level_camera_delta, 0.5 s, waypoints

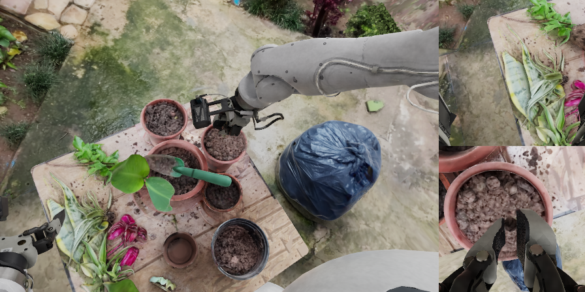R 120 732 414, -27 96 -5, -15 0 99, 10. L -273 661 148, -18 58 80, 97 -1 22, 121. Camera 890, 14 89 44, 99 -15 0

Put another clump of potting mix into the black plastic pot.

R533491308484502516495
